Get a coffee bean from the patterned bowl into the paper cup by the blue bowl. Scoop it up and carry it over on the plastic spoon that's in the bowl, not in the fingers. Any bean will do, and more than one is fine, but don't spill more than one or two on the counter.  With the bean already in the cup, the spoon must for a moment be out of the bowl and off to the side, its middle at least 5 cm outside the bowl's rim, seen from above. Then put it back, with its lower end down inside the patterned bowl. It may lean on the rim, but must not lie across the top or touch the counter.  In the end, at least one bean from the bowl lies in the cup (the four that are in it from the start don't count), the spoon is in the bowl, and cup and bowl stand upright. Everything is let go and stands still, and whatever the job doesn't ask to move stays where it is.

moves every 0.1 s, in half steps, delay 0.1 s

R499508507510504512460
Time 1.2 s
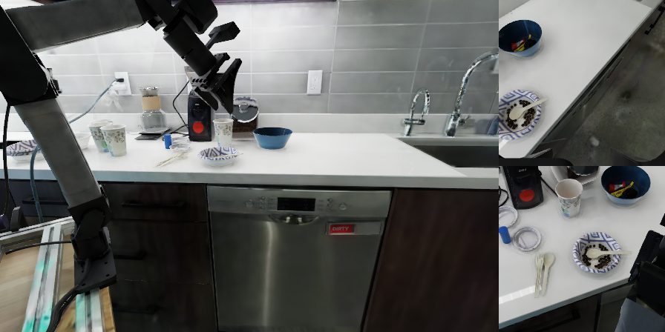C520 R485518406557571541559500419073

R496516516522508523460
R496532531536512538469
R495548544543514550491
R494570563551514560510
R492594574553512570500
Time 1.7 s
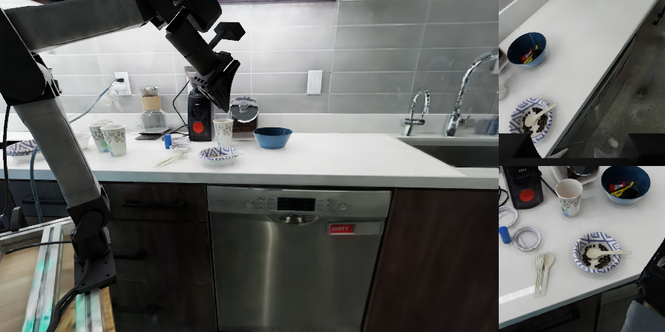C520 R485518408552569550553520417032

R494610584554512574500
R496606591556514572500
R500604598555516567500
R505602602555516564500
R510594596551514554500
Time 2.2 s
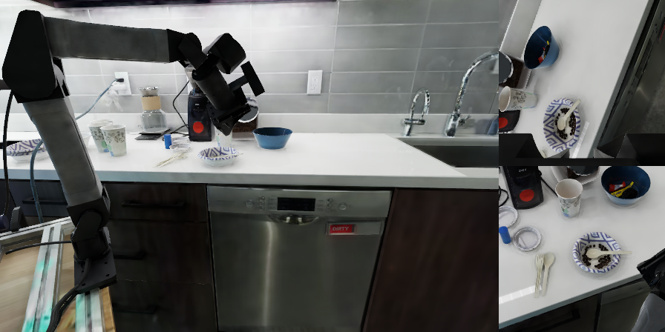C520 R484537421532567567529560425030

R513586590543512548500
R509566573536508535500
R504550564528506528500
R498536541519502520500
R496530526512500516500
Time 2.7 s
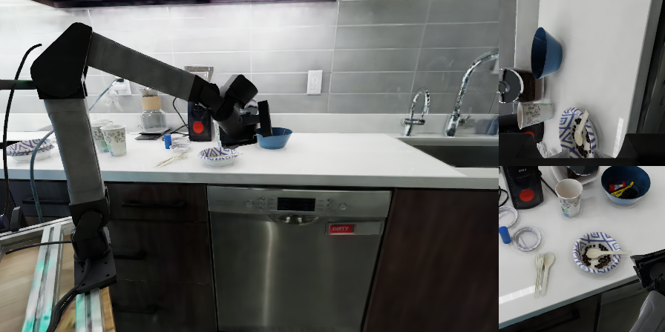C520 R487548434525557578509579439030

R492530512505500515500
R486538506501498517500
R483544504498498517500
R483544501498498517500
R483542501496498516500
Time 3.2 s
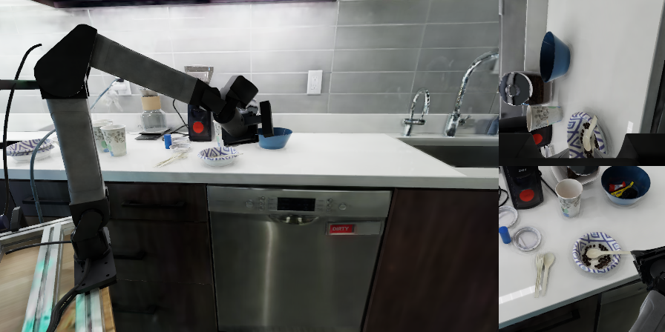C520 R488548436525553581508582444030

R489528501496498510500
R493510502
hold
hold
hold
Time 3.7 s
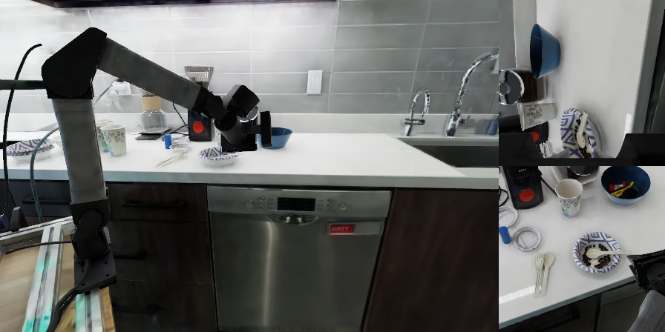C520 R486553436521556580503582442030

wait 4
R503502500510500498500
R506508503520498496500
R512512508532498491500
R518508516543496485500
R532502524553498481500
R540502531556498478500
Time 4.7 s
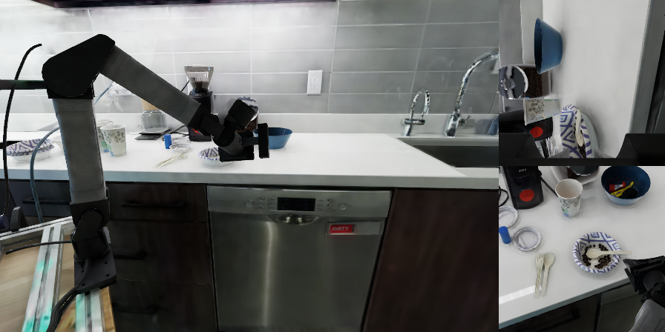C520 R484558437519546587504588453030

R540496536546498480500
R539482538534498480500
R536470535526500480500
R528470528520500483500
R524478527515500487500
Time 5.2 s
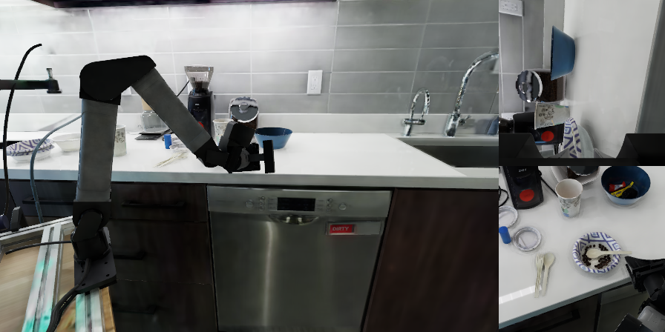C520 R489563442521527594508595471030

R518482527509500490500
R518484527508500491500
R522482526507502490500
R527482527507502490500
R528484526505504491500
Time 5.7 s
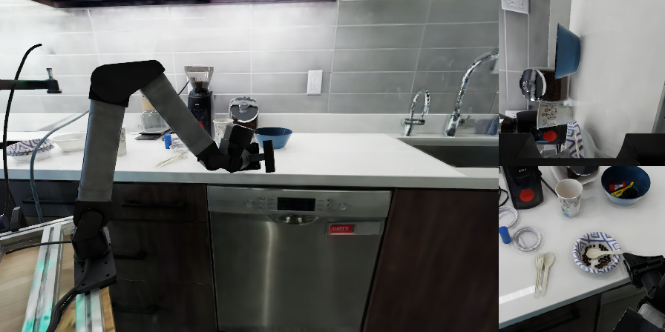C520 R489563446519524595510596474030

R526484521505504491500
R526486516504506493500
R526486510504506493500
R527486509504508493500
R527486509502506491500
R527486509502506491500
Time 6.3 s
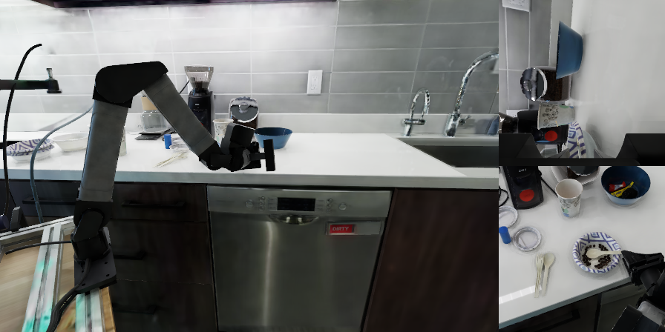C520 R489563448519523596510596475030

R523488507504506493500
R514494505503504494500
R507500501
hold
hold
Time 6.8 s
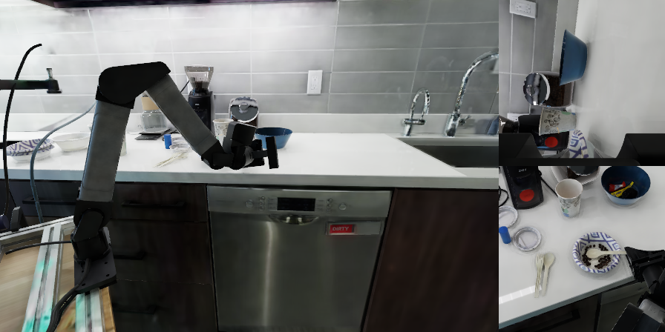C520 R492562449522521595513596476030

hold
hold
R500498500500500500470
R500500500500500500470
R500500500500500500483
hold
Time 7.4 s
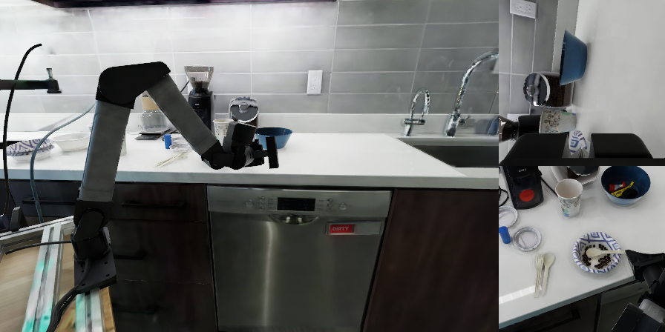C520 R492561449522521595513596476000

hold
hold
R506490508495488493500
R512480516491474483500
R512472522485464472500
R499476518480456468500
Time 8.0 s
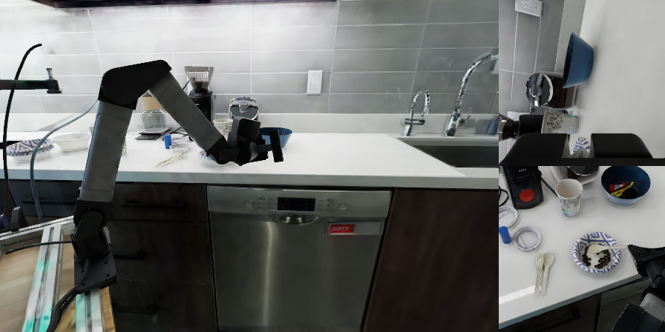C520 R496557452520519596521595477000

R483494509479452467500
R475508507479450467500
R465520506479450467500
R458522510479450467500
R452524511482454470500
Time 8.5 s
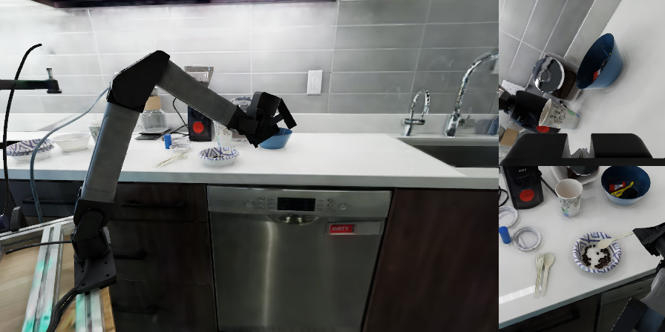C520 R501548457504523597554582479000

R449524508483458471500
R448532498485470484500
R449534494488480492500
R451534491492486503500
R451528491493490507500
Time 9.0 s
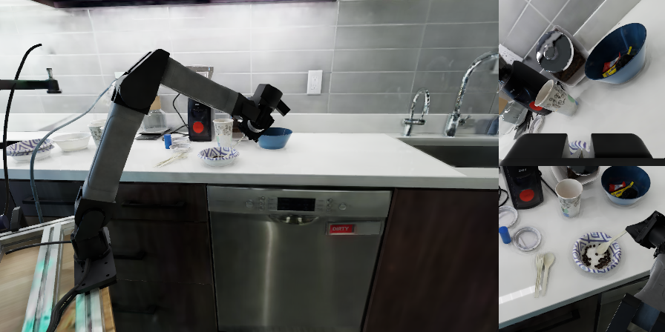C520 R496548460492529595571569485000

R451528488494492513500
R448524488495494514499
R447516490498494514499
R447506492499494516498
R450496495501494514498
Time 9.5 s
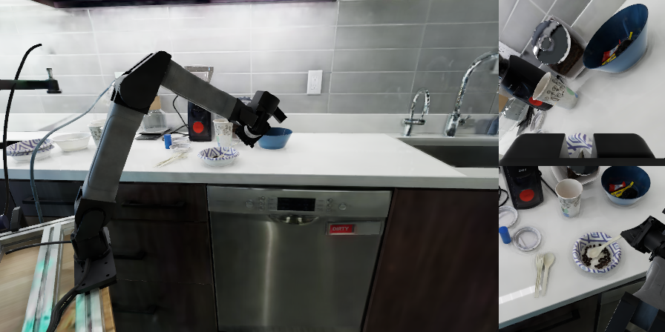C520 R492553460489531594567573484002

R452488494503494511498
R452484494503492511498
R452482494503492511498
R454482494503492511498
R456482492503494514498
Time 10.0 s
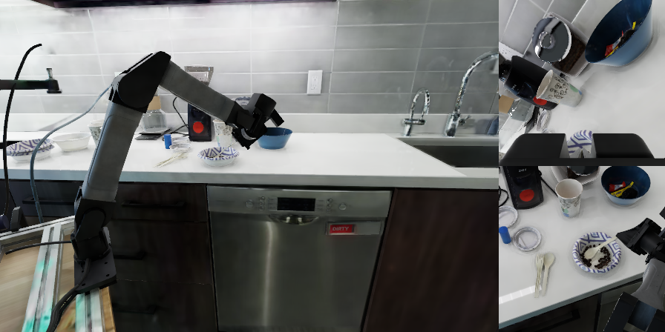C520 R489553461488530595562577484002

R457484491503492514498
R459486492504492517499
R463492490504492522499
R467500492506492529499
R474510490507492539499
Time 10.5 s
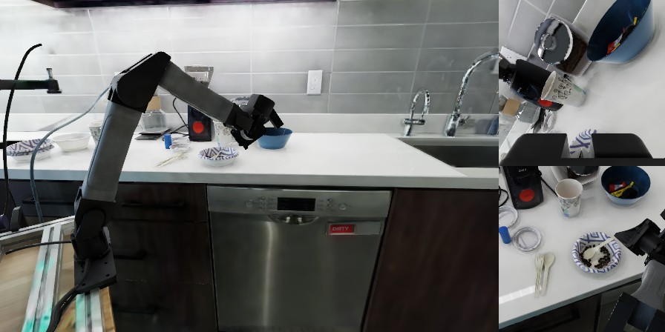C520 R487552461486527595556581485001

R484524488508492548499
R490540488505492554499
R494550486504492558499
R494544483504492555499
R492534485507492552499
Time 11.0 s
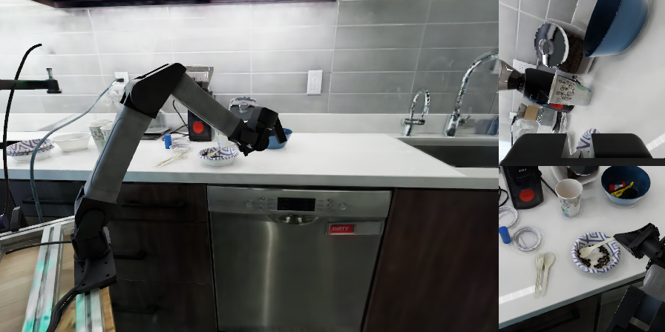C520 R488556462480518596535593490001

R489518485506490546499
R489506485506490541499
R496492483506492532499
R501482482504494525499
R501486482502494518499
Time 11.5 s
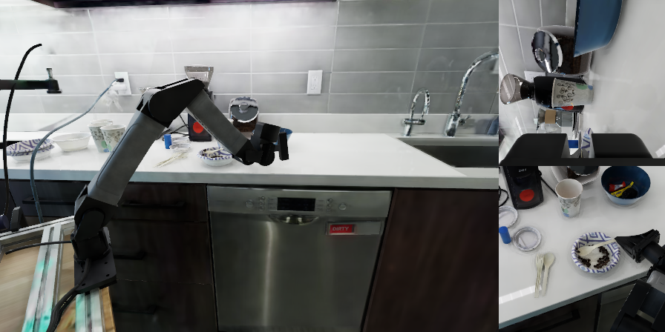C520 R489559462475510596512599493001

R498494485501494511499
R495500487500494508499
R494502489500494506499
R494504489500494506499
R494504489499494504499
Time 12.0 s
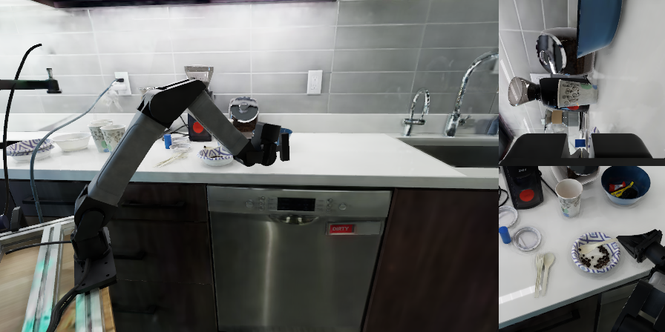C520 R490557461474507596507600494001

R495504490
R498504493
R497504497
R499504499
R500504500
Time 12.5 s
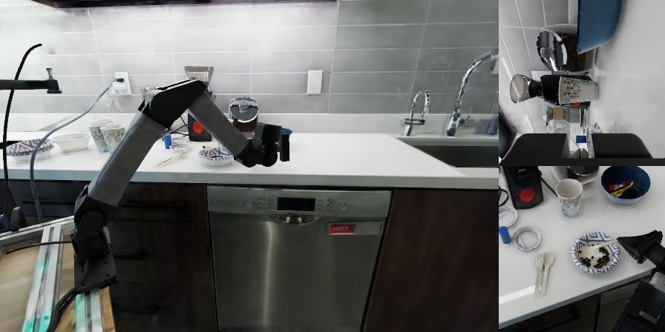C520 R489557460472507596507600495001

R499504501
hold
hold
hold
hold
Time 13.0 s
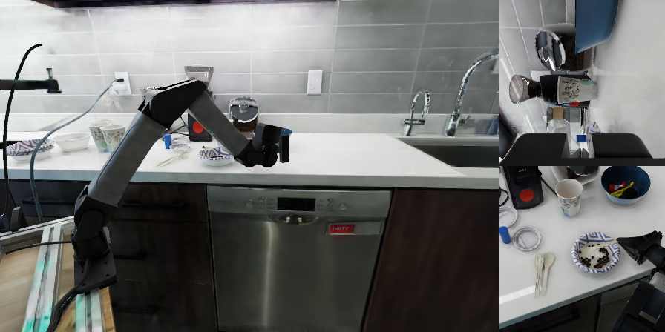C520 R489558459472507596505600494001

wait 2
R501470501501508499499
R501442501503514497499
R503406508503524494499
R502370515504532493499
R504352534505534491499
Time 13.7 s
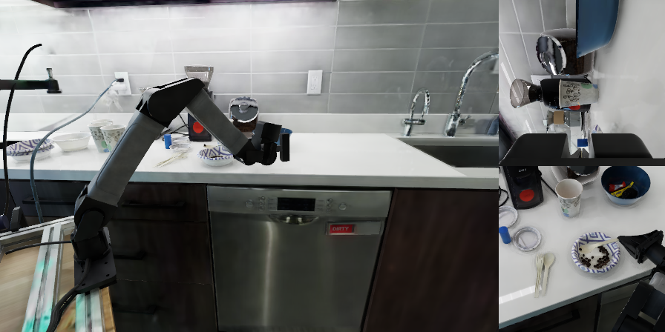C520 R490554460477508597505600493001

R506358549507534493499
R506386571504532498499
R511404583501532501499
R515422587501534501499
R520434588503534500499
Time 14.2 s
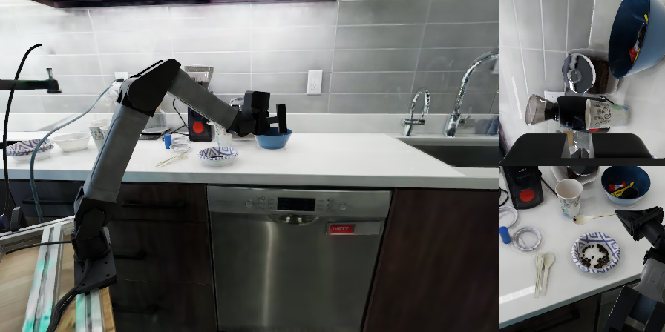C520 R491534472492506599511599494001

R521456563503528503499
R523484561500528506499
R525508561498526509499
R526518564498526509499
R520518559498522509499
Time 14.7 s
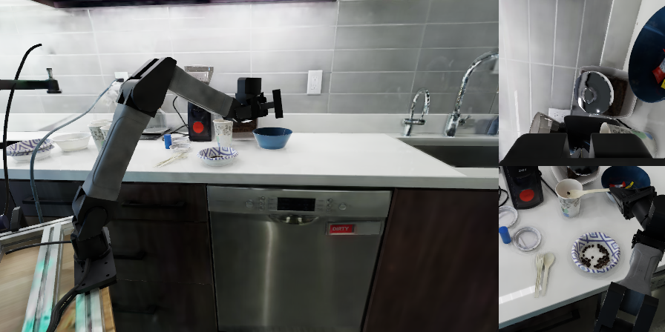C520 R493527485505504600514599495001

R513510548500518506499
R514502538502516504499
R516498530502514504499
R512498525502514504499
R510500522502512504499
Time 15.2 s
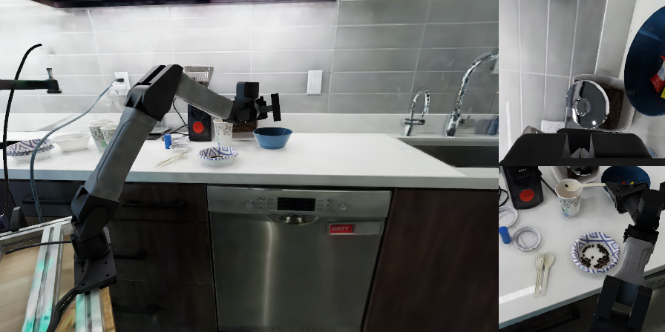C520 R495530493513505599513599493001

R507502522502510504499
R505504524502508504499
R505504524502508504499
R504502517502508504499
R503498511502506504499
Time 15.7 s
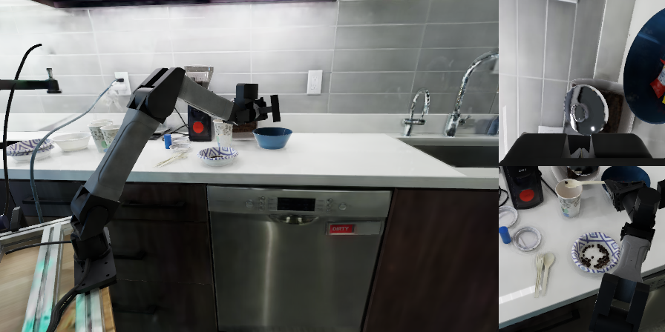C520 R496532496516505599513599493001

R502494507503506506499
R503492506503504506499
R503494506502504504499
R503494506503504503499
R502496504
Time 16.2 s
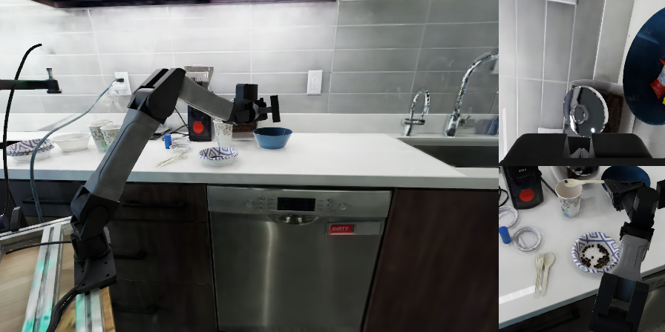C520 R496531497517505598513599493001

R499498504
hold
hold
hold
hold
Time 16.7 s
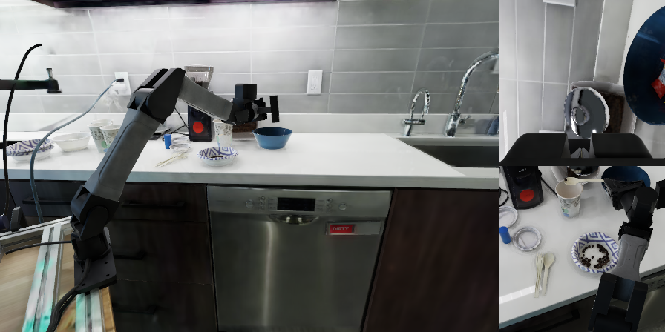C520 R496531498518505598511599493001

hold
R499492499491500486499
R494486500483502474499
R492480503476502461499
R483474504471500455499
R478470504471498449499
R476466500472498447499
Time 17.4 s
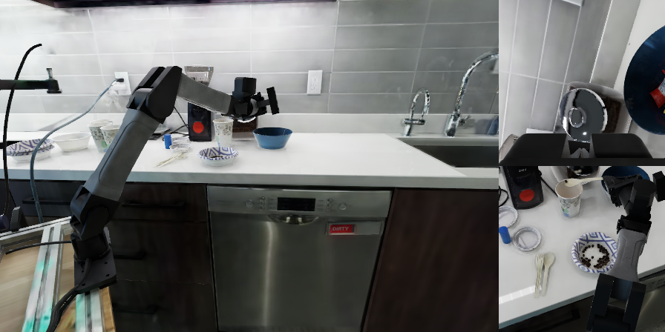C520 R495530500520511597526595484001

R473464497475496445499
R473462494478494444499
R469454493482492443499
R466448493483492441499
R461444492485492440499
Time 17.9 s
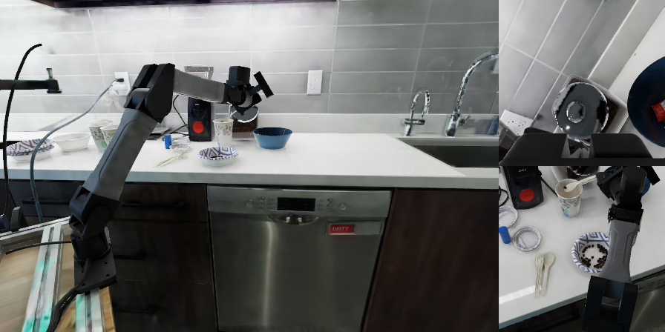C520 R491529503520517597554580475001

R457438491486494438499
R454432488487494437499
R453422484491496435499
R454418482493496434499
R455420481494496435499
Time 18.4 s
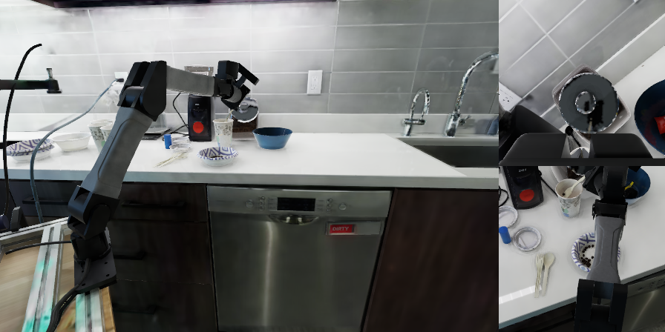C520 R483528507520520596578556472001

R455436478493496437499
R455454478489498438499
R455470481486498438499
R455472484487498437499
R455470484487498437499
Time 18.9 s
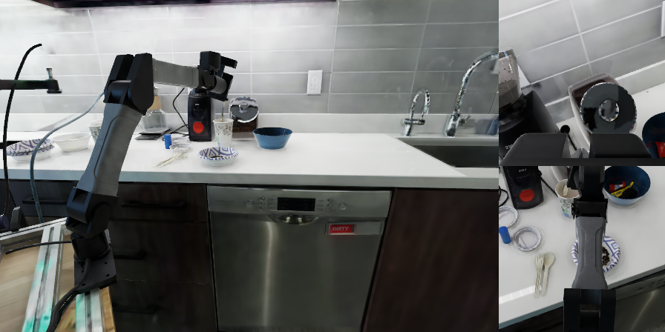C520 R473522509522517596594525475001

R457464482490498437499
R461456483493498437499
R462454482494498438499
R490426475503502464499
R517402467511504488499
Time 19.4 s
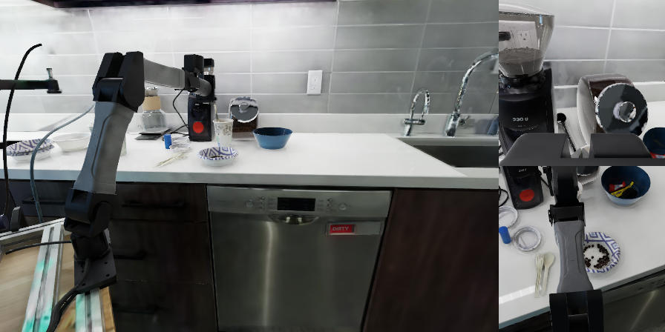C520 R463525511522520595597492479001

R541380459519506512499
R554362452522508526499
R554372452521504536499
R540398456518498543499
R513448468507494536499
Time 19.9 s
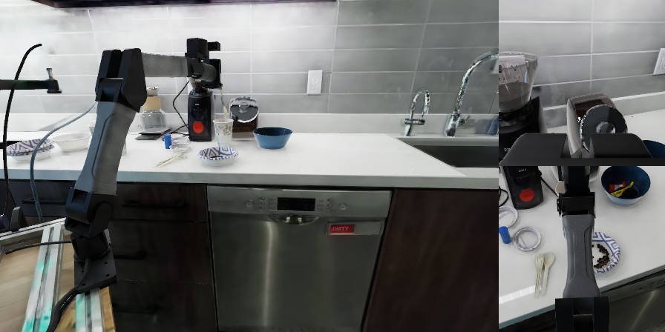C520 R472507507528509596596502472001

R491494481497490527499
R481528491489490517499
R480532492486490512499
R484526494489492509499
R486524495489492506499
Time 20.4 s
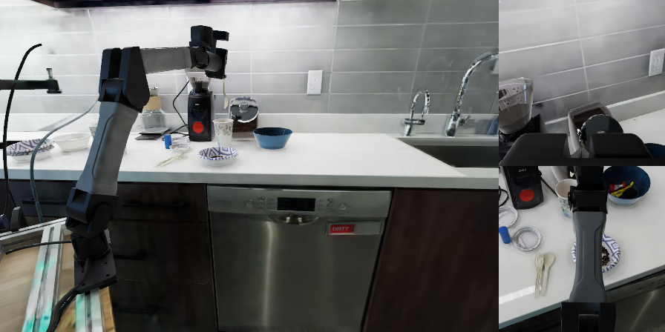C520 R475501505527508596595514472001

R490516493493494505499
R494510495496496502499
R497502497
hold
hold
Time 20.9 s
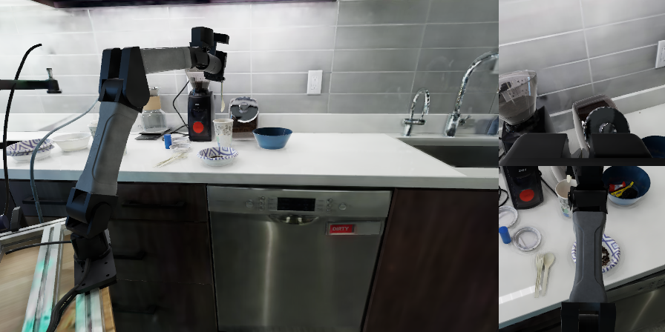C520 R473503504523512597596516475001

R503498497
R503498497
hold
R511494483502502513499
R523488466505502524499
R534484447509504538499
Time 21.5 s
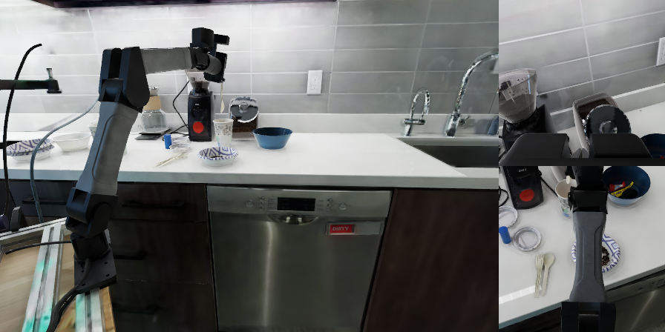C520 R473505504522513597595518475001

R545476430509506546499
R544460419514506550499
R533446416519502550499
R520452413521500551499
R514464413521500551499
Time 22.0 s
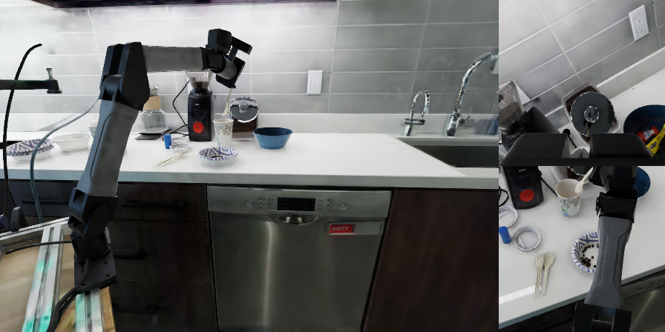C520 R485509492524519595584546470001

R504464442519498536499
R500468446520498532499
R500472443523498529499
R497474441521498525499
R503476438521500525499
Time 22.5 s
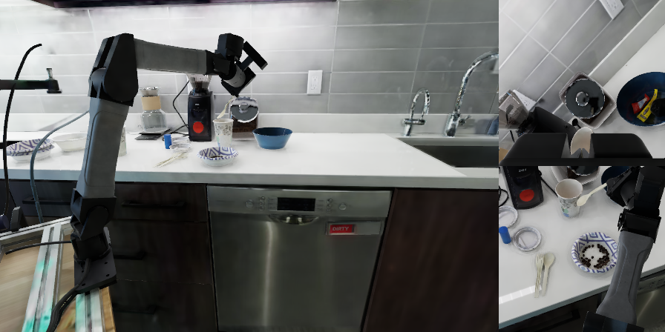C520 R488515479520523595565569469001

R508476434524502524499
R504478439524502522499
R503492446522500520499
R502500453522500517499
R502510453522500517499
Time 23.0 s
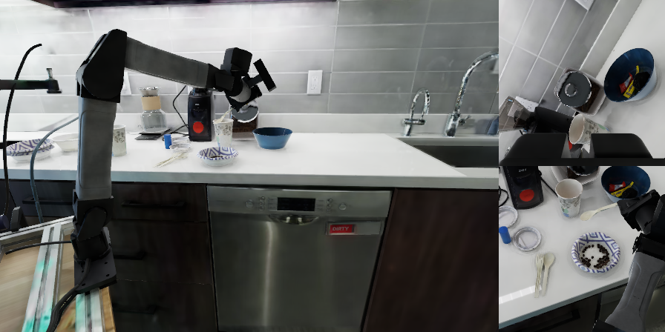C520 R490523466519524595547583470001

R500492467519500509499
R504492471520500505499
R503494473520500502499
R503516467520500505499
R506506473517502502499
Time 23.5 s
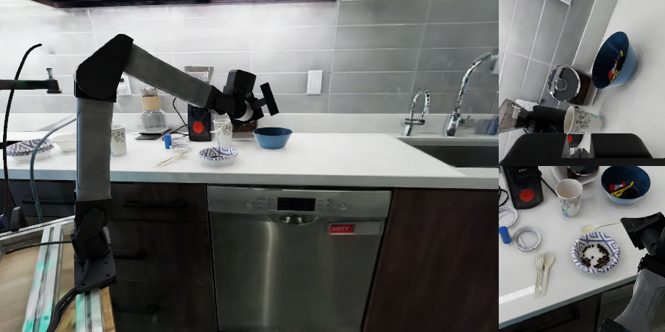C520 R490535459516523596533590473001

R507508477517502502499
R509514481518500501499
R510536477516500504499
R512530481511502502499
R513542485510502504499
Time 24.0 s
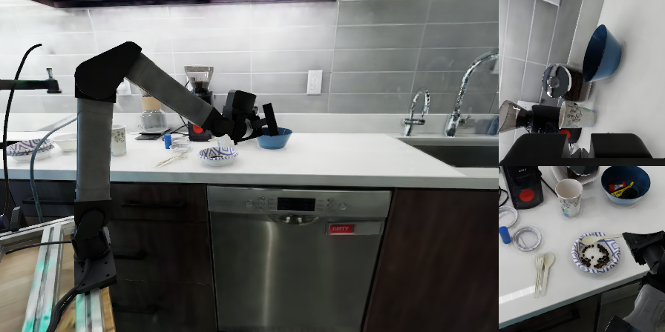C520 R490544453516520597525594476001

R512542490511500502499
R512546490511500502499
R512536490509502502499
R510526492507502498499
R510514495510500495499
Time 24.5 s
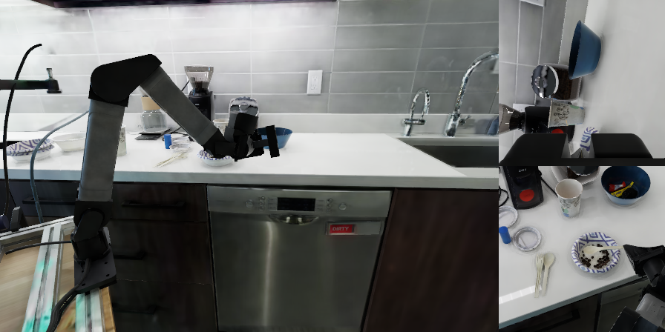C520 R490555450515520597517596478001

R511514497508500494499
R513518495506502497499
R510518495
R510514495506502497499
R510514498506500497499
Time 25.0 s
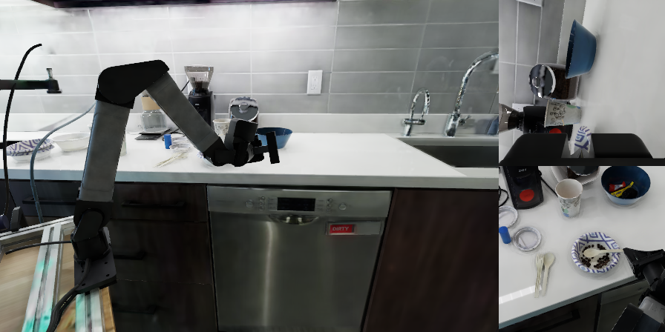C520 R490559449515518597517596479001

R511516497506500497499
R510514498
R508508497504502496499
R508502497504502496499
R510498498504502496499
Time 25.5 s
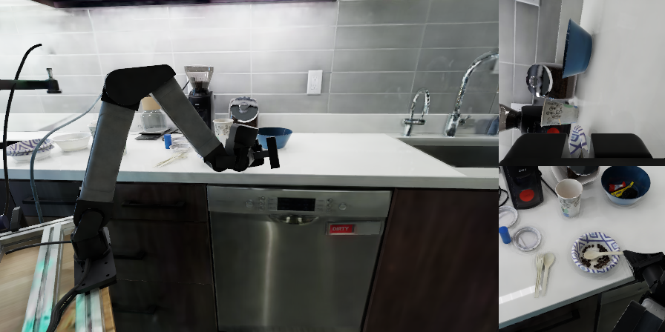C520 R490562449515518597516597480001

R510498498504502496499
R510498498504502496499
R510498498504502496499
R508500500
R506502500
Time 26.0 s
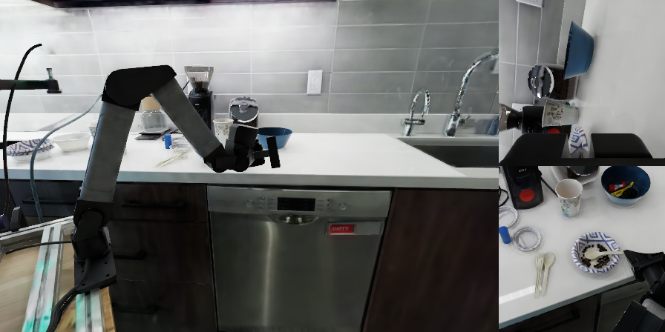C520 R491561449516517597518597481001

hold
hold
hold
hold
hold
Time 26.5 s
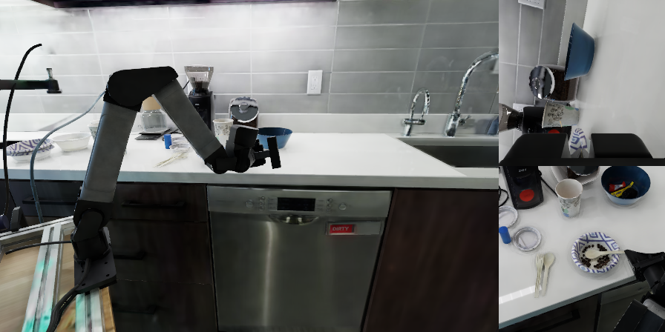C520 R492561449516516597518597482001

R500502500500500500529
R500502500500500500529
R500500500500500500524
hold
hold
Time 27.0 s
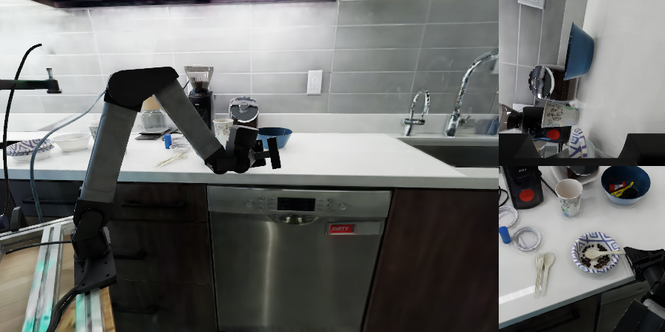C520 R492562449516516597518597481031

hold
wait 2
R497498486
R495498473
R491488451
R489468438
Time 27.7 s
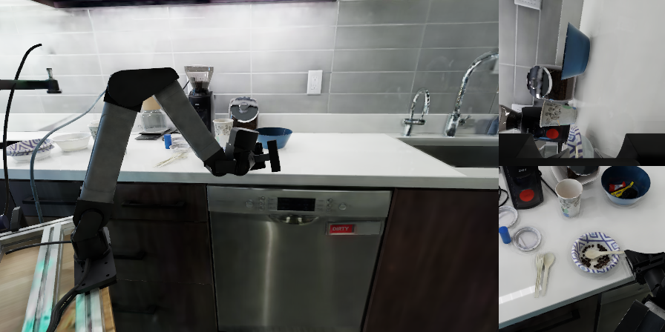C520 R491564446516517597515597480030

R486424438501498493500
R485386445504496490500
R481376458501494490500
R479390467500494494500
R483430480497494500500
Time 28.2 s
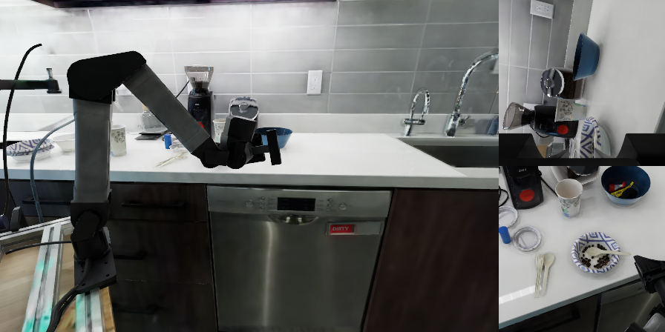C520 R491551435518515597518597482030

R490460491
R491478498
R494478500
R497474500
R499472501500498494500
